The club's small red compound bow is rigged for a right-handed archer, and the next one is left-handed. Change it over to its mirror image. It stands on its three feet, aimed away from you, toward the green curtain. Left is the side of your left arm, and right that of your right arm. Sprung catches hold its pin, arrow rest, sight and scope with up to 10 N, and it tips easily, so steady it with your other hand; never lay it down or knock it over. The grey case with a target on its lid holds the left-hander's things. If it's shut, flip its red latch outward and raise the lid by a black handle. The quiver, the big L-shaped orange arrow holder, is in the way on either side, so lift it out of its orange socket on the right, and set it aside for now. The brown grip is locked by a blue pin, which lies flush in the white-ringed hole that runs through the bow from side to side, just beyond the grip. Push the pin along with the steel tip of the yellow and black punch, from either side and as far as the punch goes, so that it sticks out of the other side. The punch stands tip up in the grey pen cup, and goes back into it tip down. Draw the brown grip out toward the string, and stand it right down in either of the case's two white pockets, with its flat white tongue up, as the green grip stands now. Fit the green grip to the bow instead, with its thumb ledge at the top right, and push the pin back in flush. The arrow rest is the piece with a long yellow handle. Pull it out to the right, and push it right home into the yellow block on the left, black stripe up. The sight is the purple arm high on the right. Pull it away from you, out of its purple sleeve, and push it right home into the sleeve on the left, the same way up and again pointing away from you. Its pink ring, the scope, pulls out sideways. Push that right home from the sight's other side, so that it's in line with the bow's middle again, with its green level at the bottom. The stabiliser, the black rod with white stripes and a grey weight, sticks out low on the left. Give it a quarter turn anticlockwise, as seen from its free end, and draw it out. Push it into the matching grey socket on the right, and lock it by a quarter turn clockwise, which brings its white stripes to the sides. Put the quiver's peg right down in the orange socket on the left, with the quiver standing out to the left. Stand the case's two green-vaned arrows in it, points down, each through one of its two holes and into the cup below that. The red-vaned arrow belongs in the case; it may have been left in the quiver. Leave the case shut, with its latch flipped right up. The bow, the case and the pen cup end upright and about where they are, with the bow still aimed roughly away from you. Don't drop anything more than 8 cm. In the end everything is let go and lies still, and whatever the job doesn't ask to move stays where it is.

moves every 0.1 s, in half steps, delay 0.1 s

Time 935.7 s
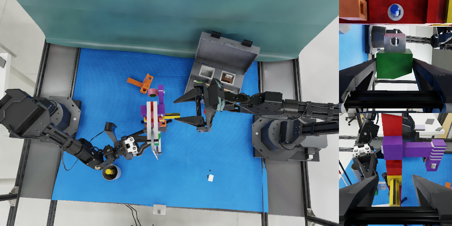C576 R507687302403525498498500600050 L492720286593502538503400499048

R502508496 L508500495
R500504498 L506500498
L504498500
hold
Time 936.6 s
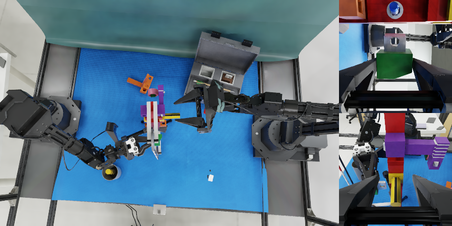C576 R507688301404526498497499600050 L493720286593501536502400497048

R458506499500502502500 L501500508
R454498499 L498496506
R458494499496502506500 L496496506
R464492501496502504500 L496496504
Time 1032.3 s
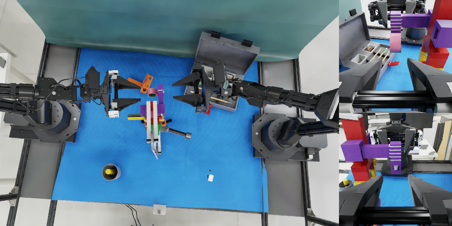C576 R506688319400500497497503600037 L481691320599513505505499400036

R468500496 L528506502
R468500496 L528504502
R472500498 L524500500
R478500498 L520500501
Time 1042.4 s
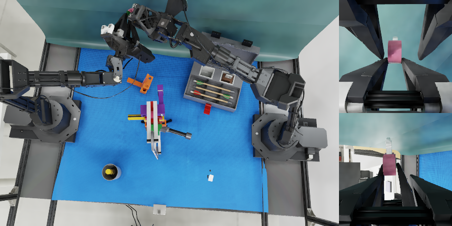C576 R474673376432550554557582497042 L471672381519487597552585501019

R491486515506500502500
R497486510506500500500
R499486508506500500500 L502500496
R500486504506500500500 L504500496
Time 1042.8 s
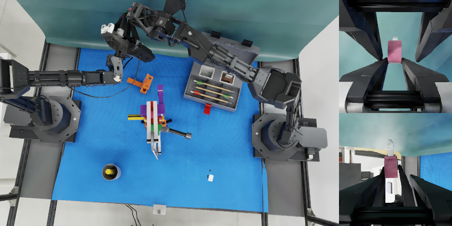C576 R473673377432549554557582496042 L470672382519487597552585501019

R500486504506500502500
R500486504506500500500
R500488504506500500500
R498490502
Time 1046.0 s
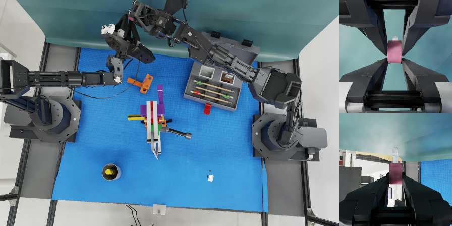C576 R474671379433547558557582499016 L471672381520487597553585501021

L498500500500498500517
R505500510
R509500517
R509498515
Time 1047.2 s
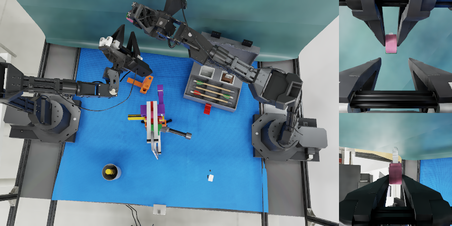C576 R474671377432547556558581502016 L471675370525492596555583493039

R533506463510470477490 L509512455477528484500
R535510459508468475490 L511514455477530484500
R535512457508466475490 L513514455477530484500
R535516457506466473490 L513516455477530484500
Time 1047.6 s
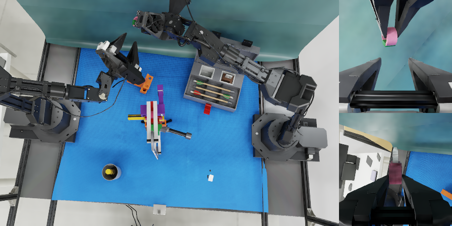C576 R479672371430553547567571520016 L473676363540501591559576473039

R535516455506466473490 L513516453477532486500
R533520453506466473490 L513514453477532486500
R533522453506464473490 L513514453477530486500
R531524456506464473490 L513516453477530486500
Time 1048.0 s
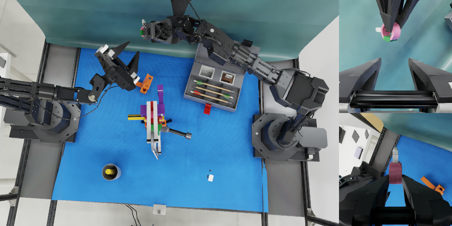C576 R485673364430562536571558540016 L476678356557509582559565452039

R531526456506464473490 L512518451477530486500
R529526456506464473490 L515518453479532485500
R527526456506464473490 L514516451479532485500
R527528456506464475490 L513516453479532485500
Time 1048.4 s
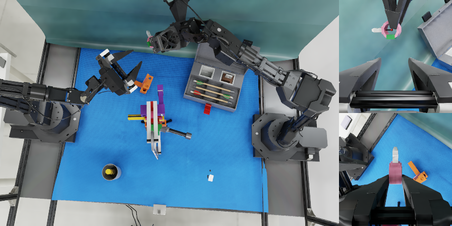C576 R490676356434571525568543559016 L479681348571513569555551434039

R527530454506464475490 L513516453479530485500
R528526450506462475490 L513516453479530487500
R526526448504462476490 L513518455479530489500
R528526446504460476490 L511516457479530487500
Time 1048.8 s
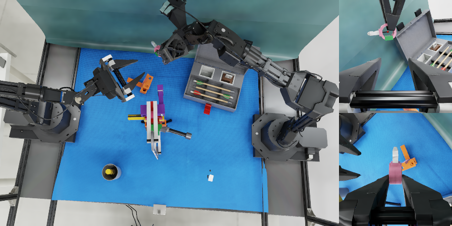C576 R496679350441579516559528576016 L482682339584513552545536418039

R528526442504460476490 L509518461479528487500
R530524440504458476490 L507518465483526489500
R532524440504458476490 L508520467485524493500
R534522439504458476490 L508518469487522493500
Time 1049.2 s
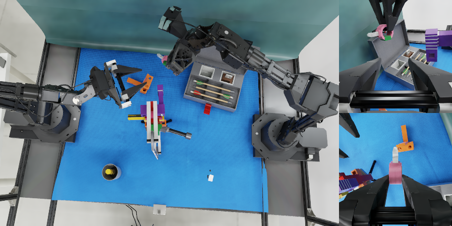C576 R502682342450586508542516589016 L484684332593511535533519407039

R536522439504460476490 L506516471489520493500
R534520437502460476490 L506518473490520495500
R532522440502460476490 L506522475490520497500
R519520457501472482490 L505520488496512498500
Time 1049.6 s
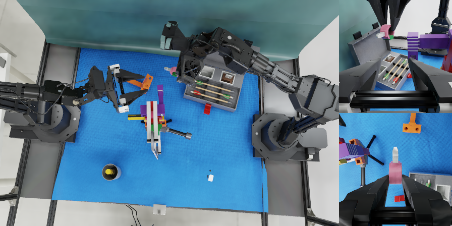C576 R509684333460592502520507598016 L486684326598506521521508402039

R511520457501476486490 L505524488498510500500
R507522459501478486490 L505522488494510498500
R505522458499478486490 L505520490494510498500
R503520462499480488490 L504520494496508498500
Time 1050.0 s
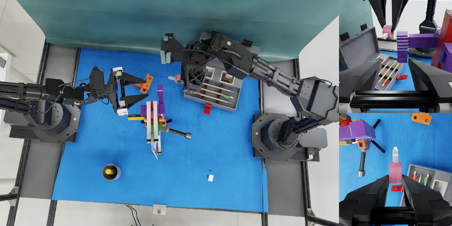C576 R512685328467594499507503600016 L487685322599504513513503401039

R500520468499484490490 L502518494496506500500
R496520470499486492490 L502518496496504500500
R494520472497488492490 L502518496496504500500
R494522472497490492490 L502518498496504500500
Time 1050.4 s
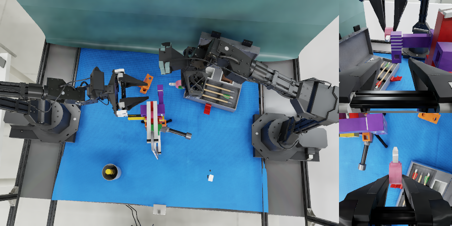C576 R513686324471596498498501600016 L488686320600502508508501400039

R492522473497490492490 L502520500494502502500
R492522477497492492490 L500518502
R493522482495494492490 L500518502
R493520486496496494490 L498516502
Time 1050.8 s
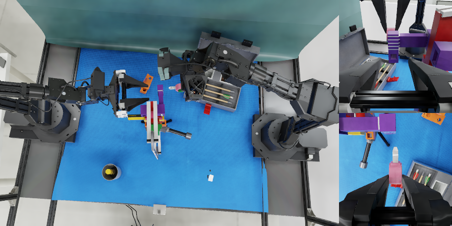C576 R513686321472596498494500600016 L488686319600501506506499400039

R493520488496496494490 L500516504
R493520488496498494490 L500516502
R493520488496498494490 L500516502
R493518490496498494490 L498510502
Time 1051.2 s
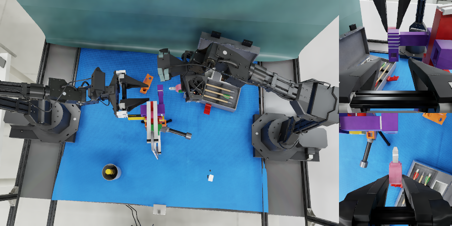C576 R513687321473596498493500600016 L488687319600502506506499400039

R496514494 L500508502
R496506498
hold
hold
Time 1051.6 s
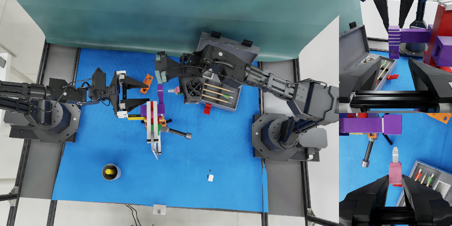C576 R512689320475597496492502600016 L488688320600503506506499400039

hold
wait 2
R494496498 L510500501
R490498499 L520500503
R490500499500500502490 L530498504
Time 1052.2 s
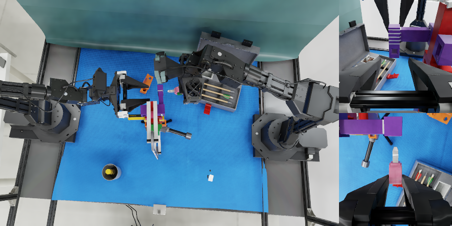C576 R511689320475597496492502600016 L489689320600504506507498400039

R492500499 L532488504
R494498498 L530486504
R494498500 L526484504
L520484503
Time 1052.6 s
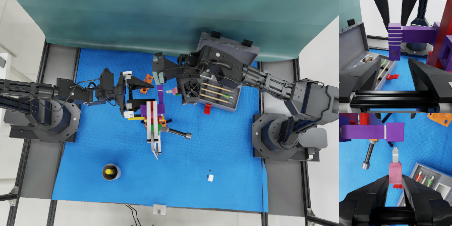C576 R510689319475597496491502600016 L493691320600505507507498400039

R496498500 L520484503
R496498500498504502490 L520484501
R496498500 L520484501
R494498500 L518484501
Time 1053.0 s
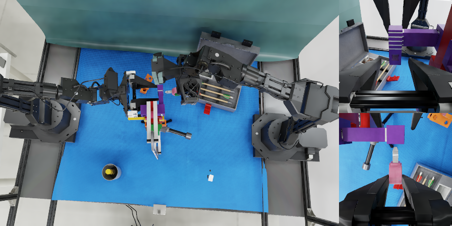C576 R510689319474597495492503600016 L496691321600505507507498400039

L514482501
L508484501
L506482500
L504482502
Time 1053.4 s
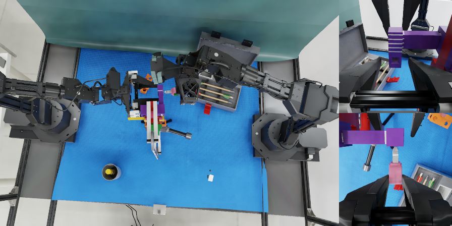C576 R509689319474596495492503600016 L497691321600505507507498400039

L504482500
L506484500
L504486500
L502492502
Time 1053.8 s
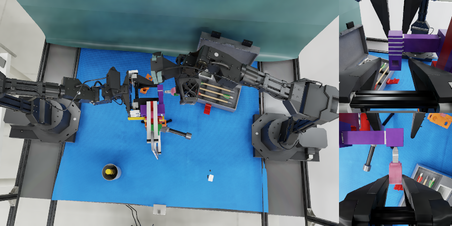C576 R509689319474596495493503600016 L498689321600504507507498400039

hold
hold
hold
L500498500502500500460
L498498500502500500460
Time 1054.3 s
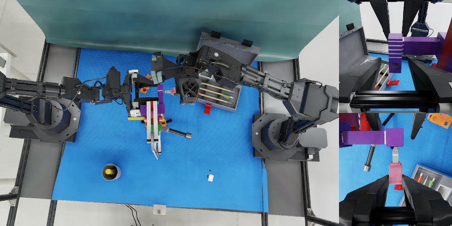C576 R509689319474596495493503600016 L498689321600503507507498400032

L500500500500500500475
L500500500500500500483
L498498500500500500483
L500500500500500500483
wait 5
R500500500502498498490
R500502502
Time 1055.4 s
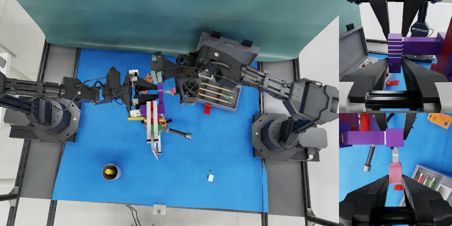C576 R509689319474596495493503600016 L498689321600503506506498400018

R498502502
R494502500
R492502501
R492502499
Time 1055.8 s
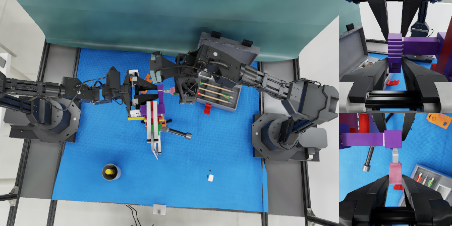C576 R508689320474597495493503600016 L498689321600503506506498400018

R492502499
R490502497
R490502497
R488502499
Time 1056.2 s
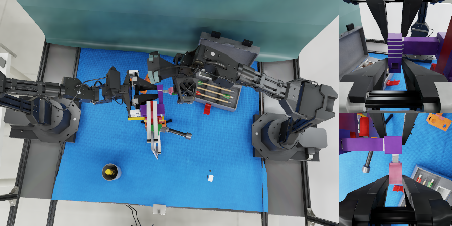C576 R507689319474597495492503600016 L498689321600503506506498400018

R486500499
R486500501
R488500499
R486500499
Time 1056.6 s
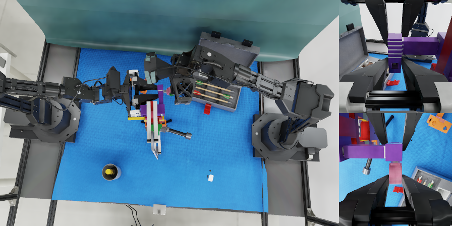C576 R505689319475597495492503600016 L498689321600503506506499400018

R484500499
R484500499
R486500499
R486502501
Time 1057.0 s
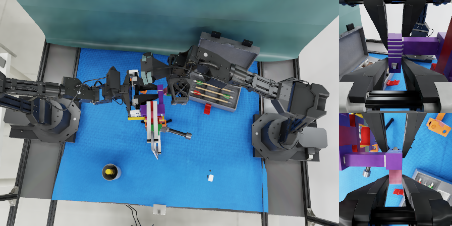C576 R503689319475597495492503600016 L498689321600503506506499400018

R488502499
R488500499
R488500497
R490500497
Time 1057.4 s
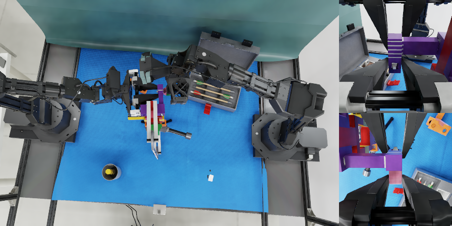C576 R503689319476597495492503600016 L498689321600503507507499400018

R490502497
R490502497
R490502497
R490502499
R496500498
R500500500502500500490
R500500498500500500521
R500500498500500500521
R500500500500500500517
hold
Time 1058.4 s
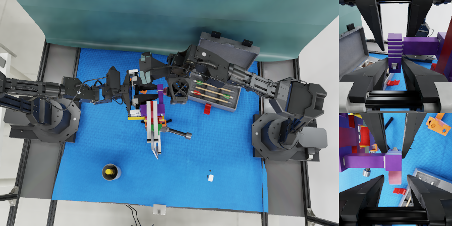C576 R503689319476597495492503600035 L498689321600503507507499400018

hold
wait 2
R504480500
R510462501
R515448487505502510500
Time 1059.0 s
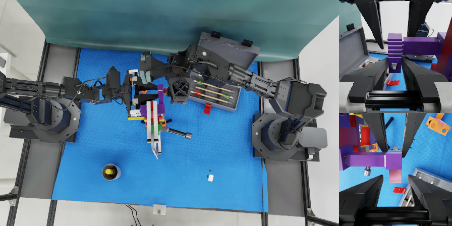C576 R503687319476597495492503600036 L498689321600503507507499400018

R520444472507506518500
R524460448510506531500
R529484430511506539500
R523506430509506543500
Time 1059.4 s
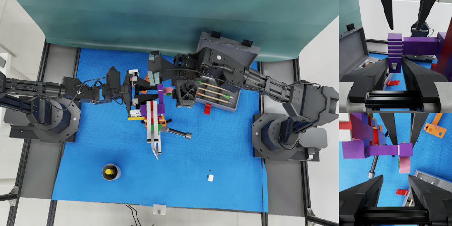C576 R506680314464593500496498600036 L498689321600503507507499400018

R520516438509508543500
R509520455507510544516
R501522462507510544516
R496522474505510544509
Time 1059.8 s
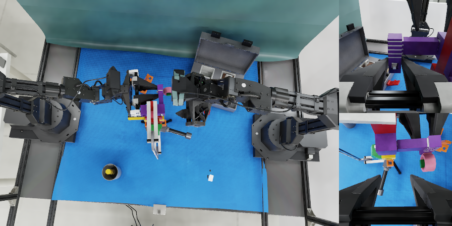C576 R508681303441580507503494600047 L498689321600503507507499400018

R495520480505510544500
R499518490507508544500
R502518494507506544500
R506516496507500544500
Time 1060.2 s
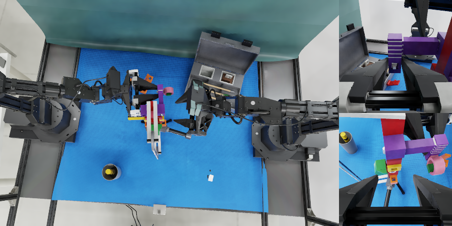C576 R507684300422561513512494599051 L498689321600503507507499400018

R508518495507496542500
R506518496505492542500
R500518496503488542500
R498518502501484538500
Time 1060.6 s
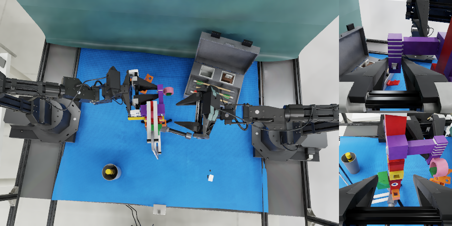C576 R508685299408538512511496599051 L498689321600503507507499400018

R497520512500484532500
R497522512500484524500
R497530510501484516500
R499534510499484512500
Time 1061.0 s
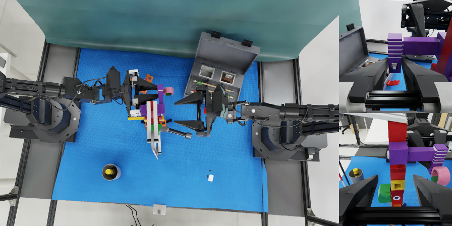C576 R507685300401517503503498600051 L498689321600503507507499400018

R499532510498490506500
R501528508
R502524504
R502524504
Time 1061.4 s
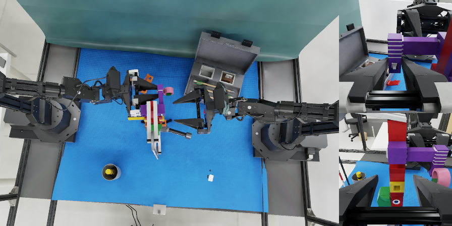C576 R507686301401510498498498600051 L498689321600503507507499400018

R502524504
R502524504
R500518506
R500510504
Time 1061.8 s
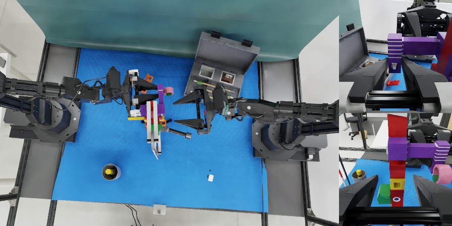C576 R507688301401512498497498600051 L498689321600503507507499400018

R500504502
hold
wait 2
R486502499
R472506498
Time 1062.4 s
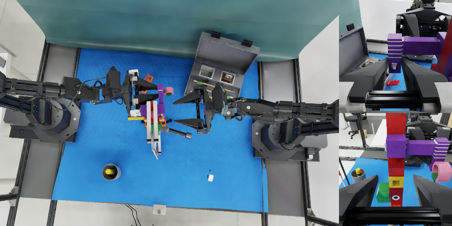C576 R507689301401513498498499600051 L498689321600503507507499400018

R458500499
R453492493
R457488489
R463484491
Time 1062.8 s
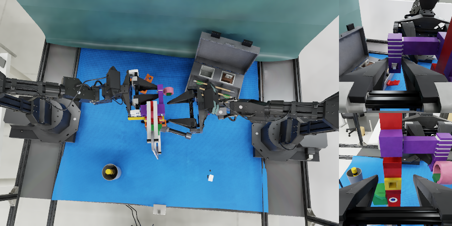C576 R501692302401515499499499600052 L498689321600503507507499400018

R471482492
R475482492
R477482492500496506500
R477484490
